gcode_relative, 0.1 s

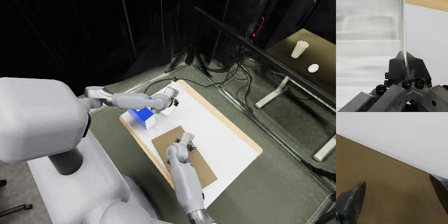R 501 -26 47, 56 25 -79, 37 -93 -4, 74. L 642 234 93, 67 23 -71, 28 -96 -5, 3. Camera 100 -319 1100, 36 43 -83, 77 -64 0

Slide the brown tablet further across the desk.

T1 G91 G1 X5.5 Y-0.3 Z1.0 A0.7 B-0.5 C3.9 S62.6
T2 G91 G1 X0.0 Y0.0 Z0.0 A0.0 B0.0 C0.0 S0.0
